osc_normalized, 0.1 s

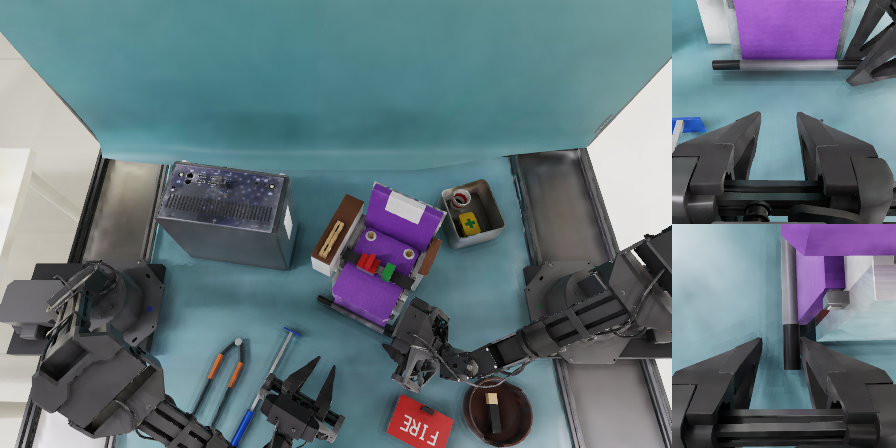R -57 -95 21, 30 57 -77, 88 -47 0, 28. L -113 40 55, 84 -46 -30, -48 -88 0, 27. Camera -189 14 860, 42 1 -91, 1 -100 0

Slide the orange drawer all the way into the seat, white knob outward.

[-0.004, -0.004, 0.008, 0.000, 0.000, 0.000, 0.23, 0.000, 0.000, 0.000, 0.000, 0.000, 0.000, 0.22]
